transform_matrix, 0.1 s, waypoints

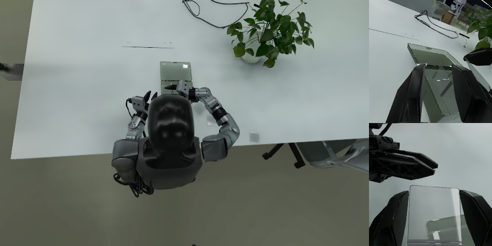R 278 -3 128, 13 95 -29, 99 -15 -2, 50. L 280 56 120, 91 -41 -3, -36 -85 39, 27. Camera -70 53 926, 25 -16 -95, -4 -99 16
right matrix: 0.062 0.989 0.135 0.278 0.288 -0.147 0.946 -0.003 0.956 -0.020 -0.294 0.128; gripper: 0.050
left matrix: 0.182 -0.364 0.914 0.280 0.345 -0.846 -0.406 0.056 0.921 0.389 -0.029 0.120; gripper: 0.027

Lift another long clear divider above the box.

right matrix: 0.131 0.959 0.250 0.301 0.157 -0.269 0.950 -0.003 0.979 -0.086 -0.186 0.143; gripper: 0.009
left matrix: 0.174 -0.367 0.914 0.279 0.333 -0.851 -0.406 0.031 0.927 0.374 -0.026 0.120; gripper: 0.026
